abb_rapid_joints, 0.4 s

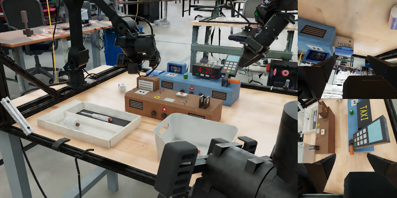R joints -47 85 65 -56 -31 -36, 162 -201 161, -20 50 -84, 96 -6 -27, 79. L joints 6 93 51 -44 -46 84, 146 205 97, 72 2 -70, -17 97 -14, 79. Camera -844 -372 426, 81 45 -38, 49 -87 -1
T_ROB_R: MoveAbsJ [-47.2,85.0,64.6,-55.7,-30.6,-35.9], vmax, fine, tool0;
T_ROB_R: g_MoveTo 79.1;
T_ROB_L: MoveAbsJ [6.4,92.7,50.9,-43.9,-45.9,84.4], vmax, fine, tool0;
T_ROB_L: g_MoveTo 79.0;

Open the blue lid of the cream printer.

T_ROB_R: g_MoveTo 79.6;
T_ROB_L: MoveAbsJ [-3.6,99.2,43.9,-32.7,-59.9,90.2], vmax, fine, tool0;
T_ROB_L: g_MoveTo 79.8;
